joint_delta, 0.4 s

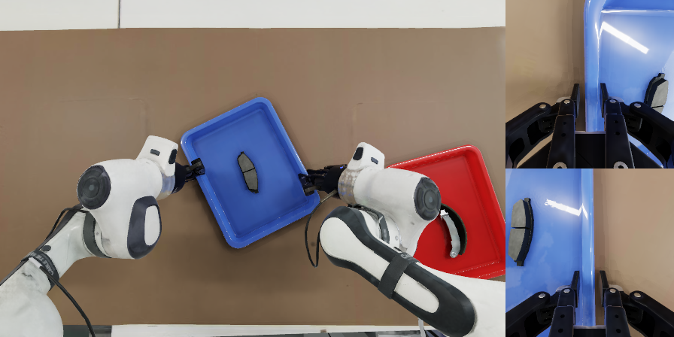R joints -24 15 50 -137 35 167 -31, 512 -135 29, 20 44 -88, 40 -85 -34, 25. L joints -18 9 -11 -133 -28 157 -27, 521 150 28, 15 -31 -94, 41 -85 34, 26. Camera 441 -4 865, 11 1 -99, -1 -100 -1

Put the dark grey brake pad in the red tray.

R482446516492525460494562 L507469499489507479494527
